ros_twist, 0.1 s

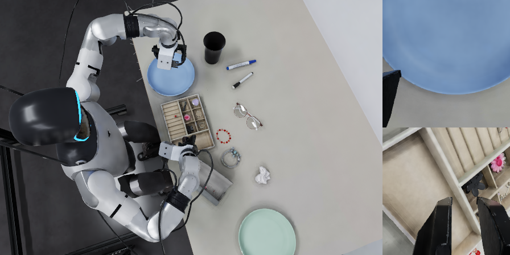R 266 -36 75, 5 60 -80, 39 73 56, 17. L 290 268 113, -1 1 -100, -91 41 1, 83. Camera 241 -213 913, 7 25 -97, 97 -26 0

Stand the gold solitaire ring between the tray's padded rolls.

right_twist: {linear: {x: 0.015, y: -0.128, z: -0.016}, angular: {x: -0.67, y: -0.50, z: 1.13}}
right_gripper: {position: 0.018}
left_twist: {linear: {x: 0.000, y: 0.000, z: 0.000}, angular: {x: 0.00, y: 0.00, z: 0.00}}
left_gripper: {position: 0.083}
